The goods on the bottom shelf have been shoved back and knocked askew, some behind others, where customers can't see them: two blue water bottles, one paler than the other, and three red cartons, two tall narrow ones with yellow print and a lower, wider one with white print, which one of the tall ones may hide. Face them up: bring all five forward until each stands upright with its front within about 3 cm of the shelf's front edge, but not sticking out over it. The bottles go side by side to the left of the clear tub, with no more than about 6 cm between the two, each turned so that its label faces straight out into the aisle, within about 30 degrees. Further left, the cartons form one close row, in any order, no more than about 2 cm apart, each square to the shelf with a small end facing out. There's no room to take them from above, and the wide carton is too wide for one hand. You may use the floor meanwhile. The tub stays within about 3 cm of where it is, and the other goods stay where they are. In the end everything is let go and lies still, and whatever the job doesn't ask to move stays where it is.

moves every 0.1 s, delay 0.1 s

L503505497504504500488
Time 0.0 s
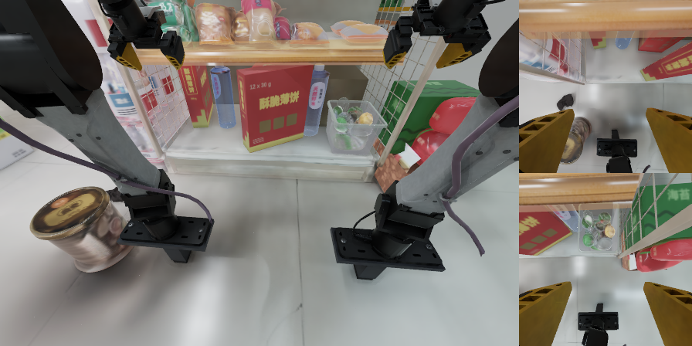C541 R584527372505588548600499490094 L435528387499588547600503497094

L507509494507508499488
L513513493511514498494
L517513494514518497500
L518516498514520496500
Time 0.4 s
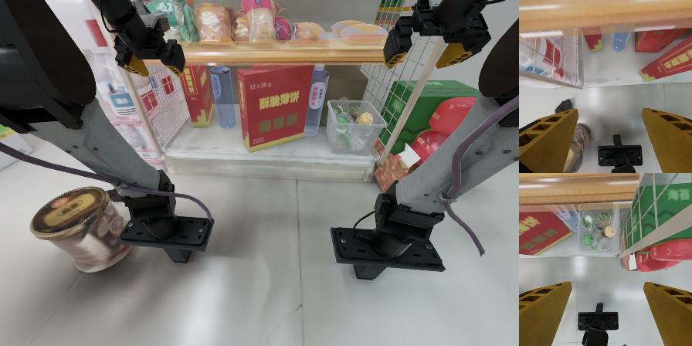C541 R584527372505588548600499490094 L437533387504583556599503488083

L520518501513522496500
L521519504513524495500
L522518505514524494500
L524517505514525493500
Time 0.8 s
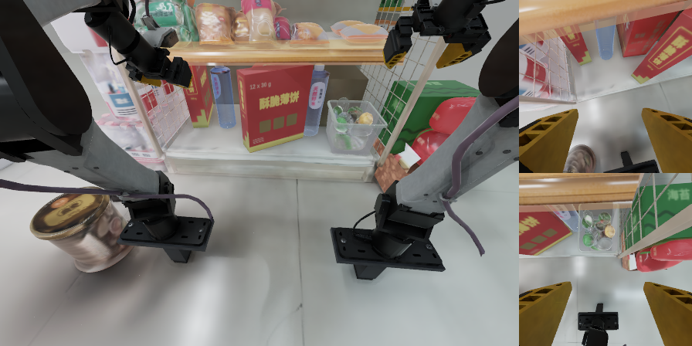C541 R584527372505588548600499490094 L441539388517575564596503471083

L526515504514525492500
L527514504514525491500
L528513504514524490500
L529512504514524489500
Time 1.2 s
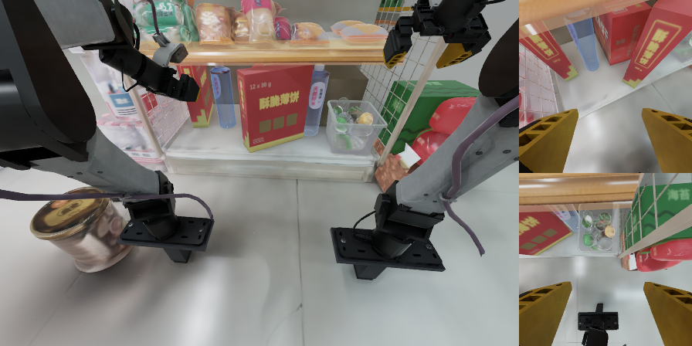C541 R584527372505588548600499490094 L447547391536565567587502451083

L529513504513524488500
L528514504512524486500
L528515503511524486500
L527514502511524485500
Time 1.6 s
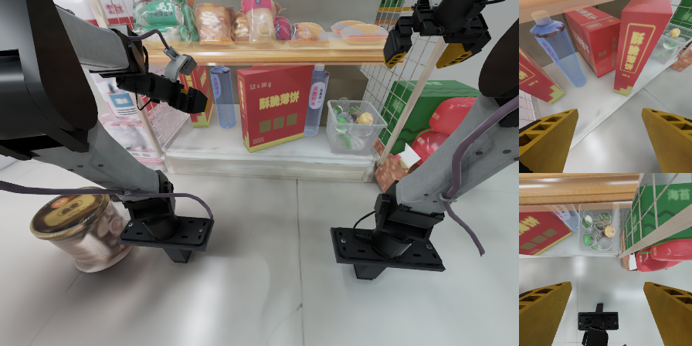C541 R584527372505588548600499490094 L455554395559549564573502432083

L528513501510523484500
L528513500509524484500
L529512499508524483500
L533509500507522485500
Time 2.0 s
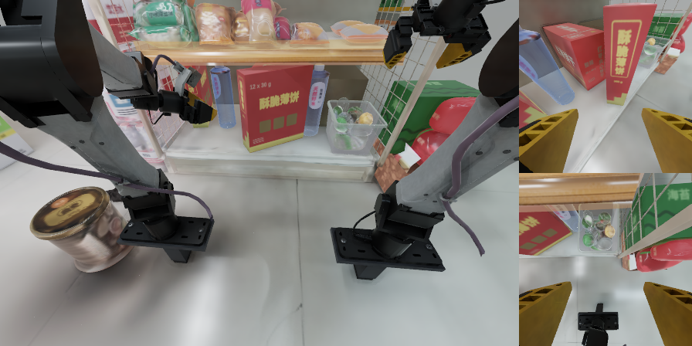C541 R584527372505588548600499490094 L460559399574536557560501420083

L536507500505519486500
L534502500501513489500
L530502499496508492500
L520501497493504494500
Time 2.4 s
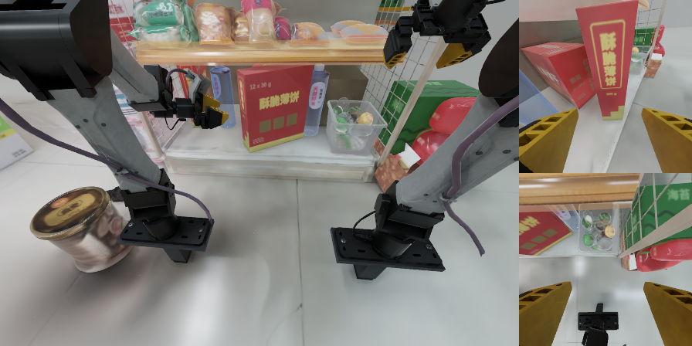C541 R584527372505588548600499490094 L470562402586523546546506411083

L511501497493502496500
L504503497495501497500
L503502498497501498500
L503502498497501498500
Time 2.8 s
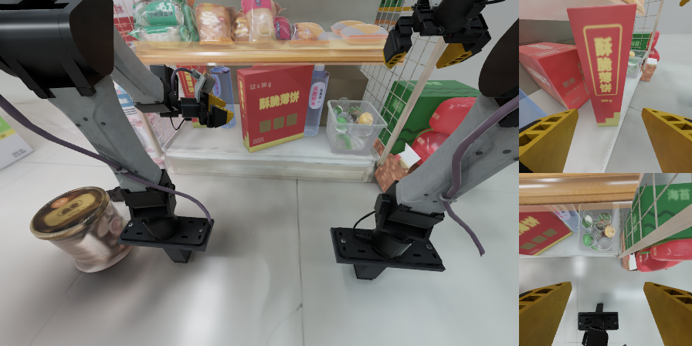C541 R584527372505588548600499490094 L473561401587521544545501411083

L503502498
L502502498
L502501498
L501500498
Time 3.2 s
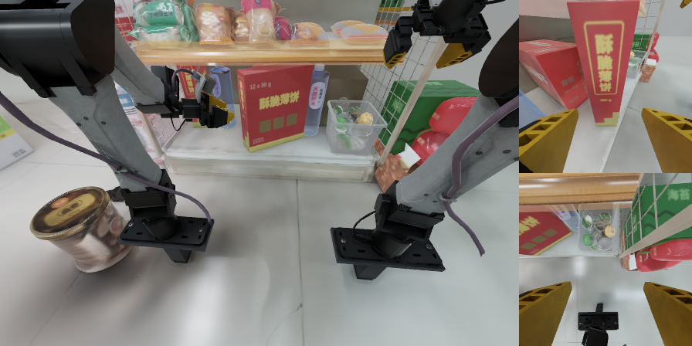C541 R584527372505588548600499490094 L474562401587522543545499411083

L501499498
hold
hold
hold
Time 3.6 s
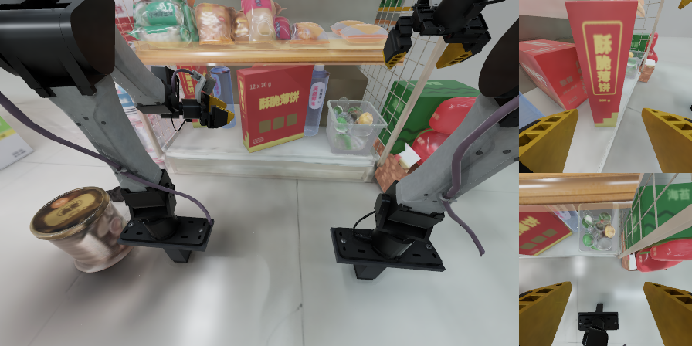C541 R584527372505588548600499490094 L474562401588521543544498410083

hold
hold
L507501504501500500510
L513503508501500500510
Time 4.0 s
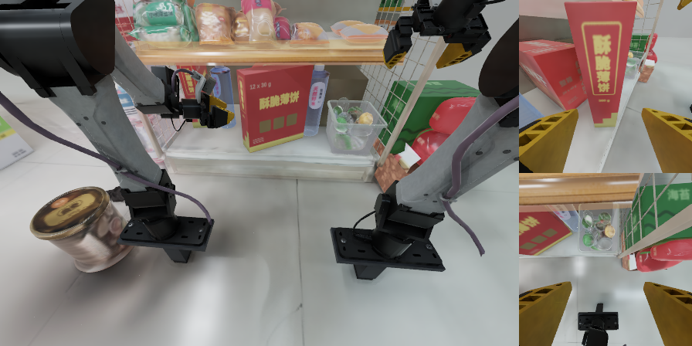C541 R584527372505588548600499490094 L474562401588521542543499410085

L520506512498499500505
L520509515496497501500
L516507515495496501500
L512504516496495501500
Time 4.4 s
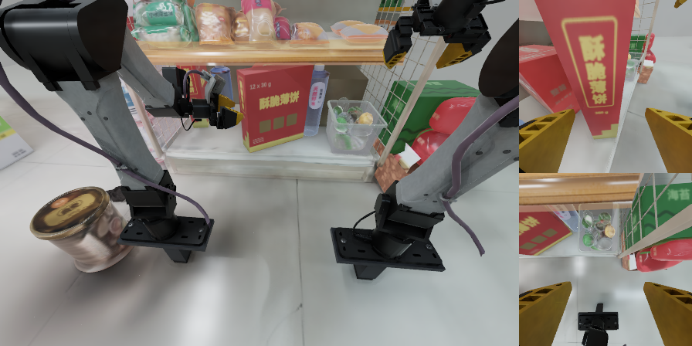C541 R584527372505588548600499490094 L482564403590520539540499408092

L510499518499495501500
L507496518500496501500
L506494518501496501500
L507494516502497501500
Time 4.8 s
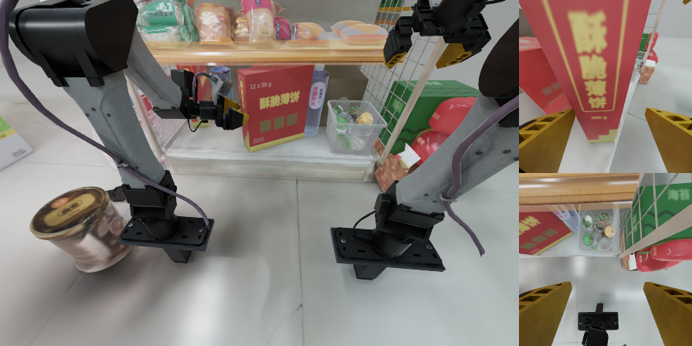C541 R584527372505588548600499490094 L485565405589521540541497409092

L508493515502497501500
L509493514502498501500
L510493514
L510492513
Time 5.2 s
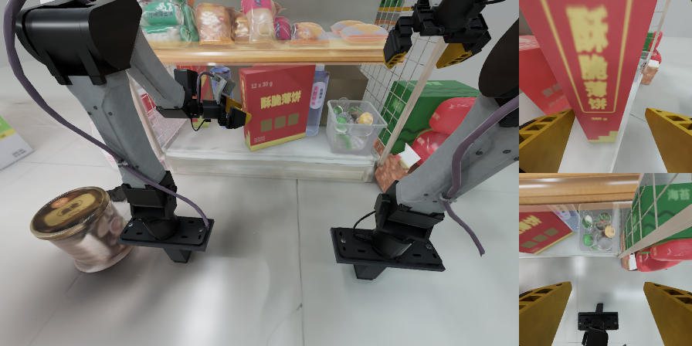C541 R584527372505588548600499490094 L487566407588522542544497410092

L509492510
L507492507
L503492507
L503492507
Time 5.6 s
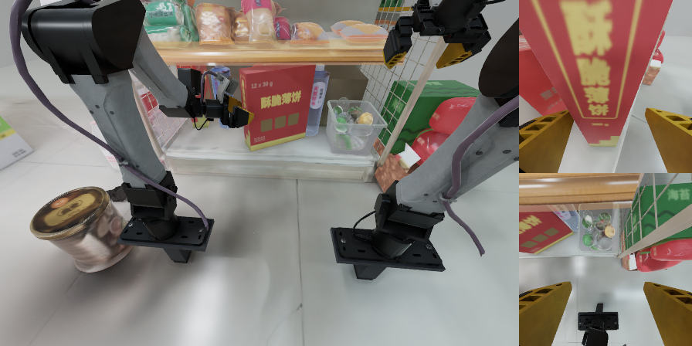C541 R584527372505588548600499490094 L488566408588523542544497410092

L503492507
L503492507
L501493506
L499495505
L499498503
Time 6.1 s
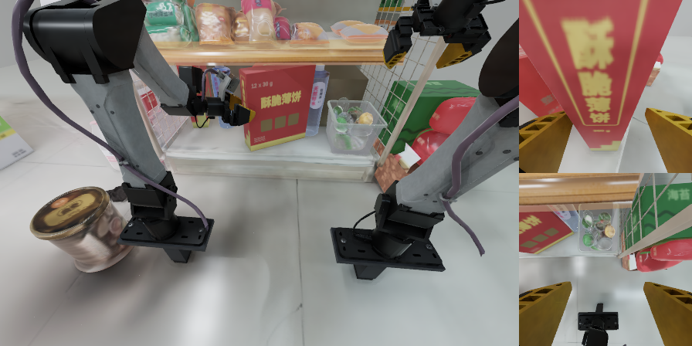C541 R584527372505588548600499490094 L490564409588522541543499410092

L498499502
L498500502
L498500502
L498500501
L499501501
hold
L499500500500499500466
L499500500500499500466
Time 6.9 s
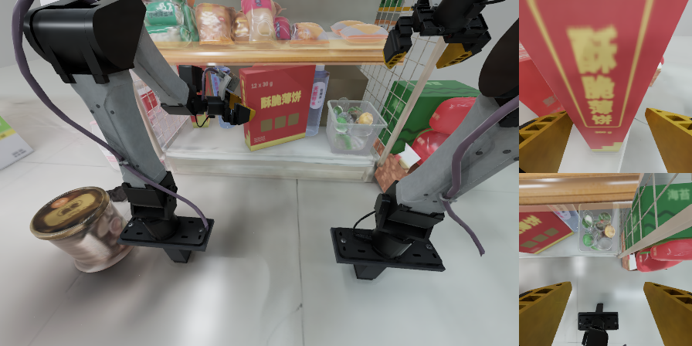C541 R584527372505588548600499490094 L489564410588522542543499410084

L500500499500500499483
L501500498500500499494
L499498497499500499495
L496496495499500500495
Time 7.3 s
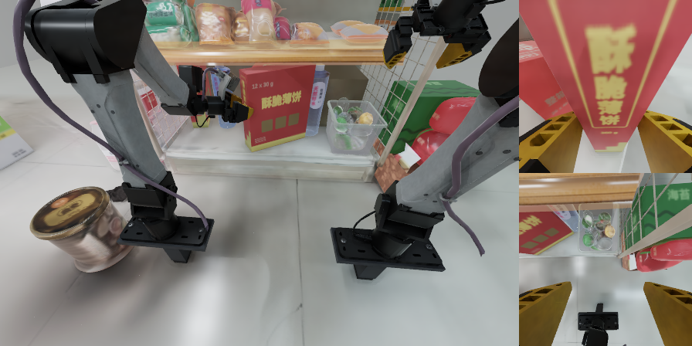C541 R584527372505588548600499490094 L489564410588521543544499410064

L485496489
L475495483500499500506
L465496477
L461496474502499499500
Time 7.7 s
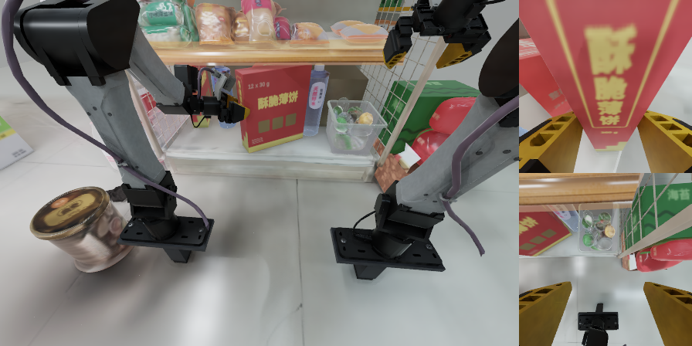C541 R584527372505588548600499490094 L485563408587523544546497411063

L464496475503499499500
L464496476503498500500
L463496476504496500500
L468495479505496500500
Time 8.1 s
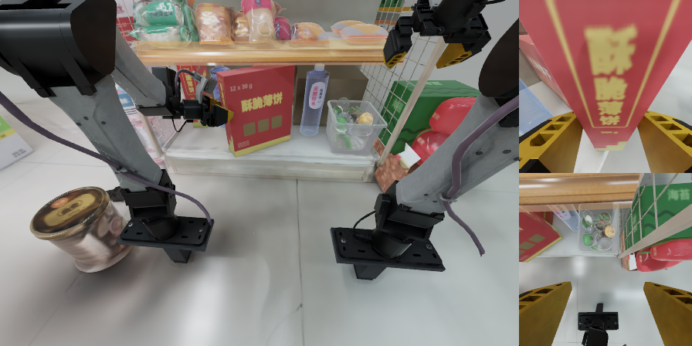C541 R584527372505588548600499490094 L470563401584523549552495414063

L466495481505493500500
L464495483505490500500
L468495485505490501500
L467495487505488501500
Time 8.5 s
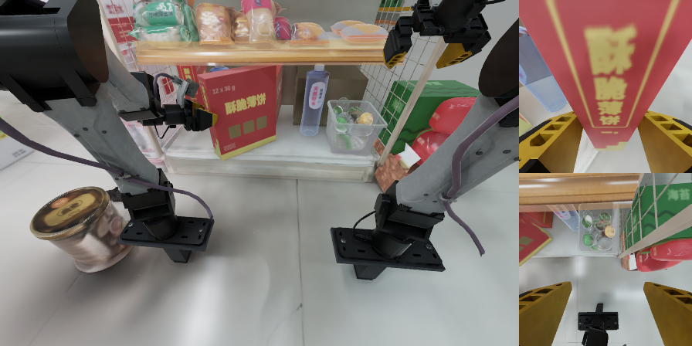C541 R584527372505588548600499490094 L458564397577523560562495422064

L464495487504486501500
L468495489504487501500
L466494490504485501500
L465494489503484501500
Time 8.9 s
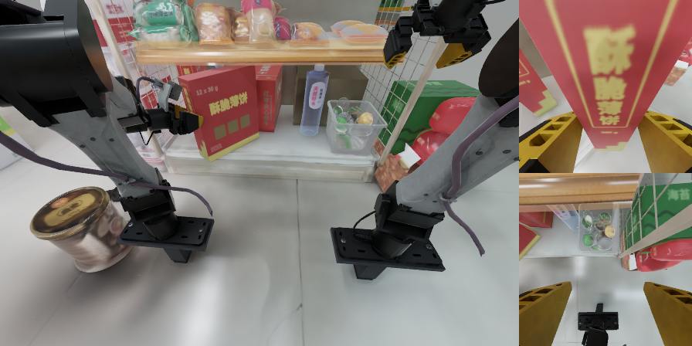C541 R584527372505588548600499490094 L448564395567523570573496432064

L468494490503485501500
L467495491503484501500
L469495491502484500500
L473495493502485500500
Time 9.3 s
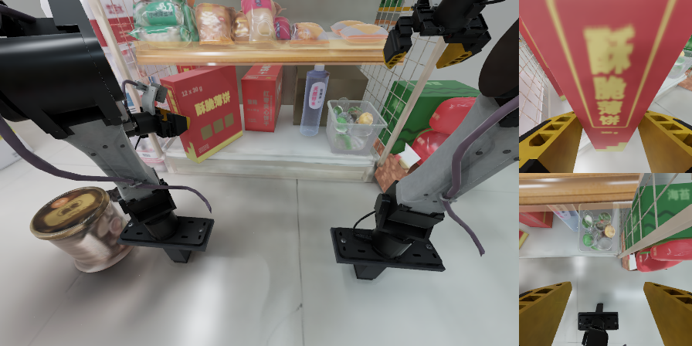C541 R584527372505588548600499490094 L437564392553522582584497446064

L476494495502483501500
L479495496502482501500
L482495496501484500500
L482496498500481499500
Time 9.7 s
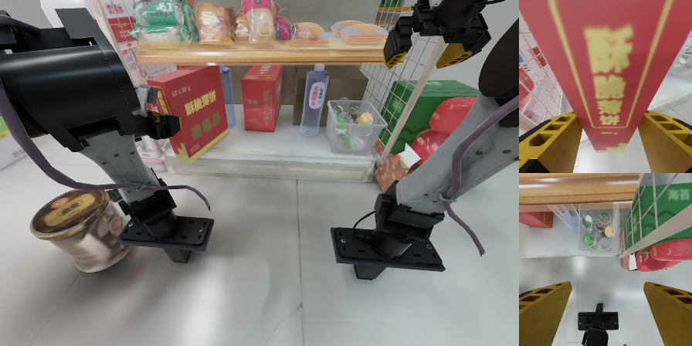C541 R584527372505588548600499490094 L429563391537522590593499462064

L482496499500479500500
L484497500501481501500
L483497501501480501500
L484498501500479501500
